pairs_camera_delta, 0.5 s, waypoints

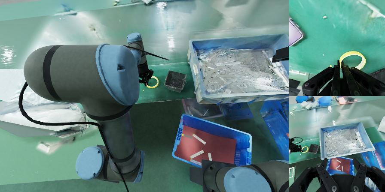R 453 -111 421, 15 -5 99, 98 10 -14, 88. L 12 -80 892, 21 67 71, 89 -43 15, 7. Camera 775, -7 -45 -89

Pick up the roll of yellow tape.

R: position x=-6 y=-14 z=+21 rotation rx=+0.5 ry=-1.7 rz=-2.8 grip=-40 | L: position x=-1 y=-12 z=-25 rotation rx=+0.0 ry=-0.2 rz=-0.3 grip=-7
